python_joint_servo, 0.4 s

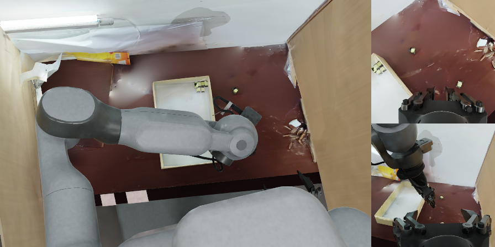R joints 9 -70 -146 140 6 29 10, 125 -219 222, 85 13 -51, 14 -99 -2, 89. L joints -11 -89 83 -99 -129 27 -64, 279 -173 83, 19 -21 -96, -76 -65 -1, 24. Camera 123 16 1340, 16 -4 -99, -23 -97 0
right.servo_j([0.166, -1.230, -2.557, 2.451, 0.104, 0.498, 0.170])
right.gripper.move(0.089)
left.servo_j([-0.185, -1.557, 1.441, -1.733, -2.255, 0.478, -1.114])
left.gripper.move(0.024)

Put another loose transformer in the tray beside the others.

left.servo_j([-0.180, -1.562, 1.482, -1.743, -2.106, 0.591, -0.942])
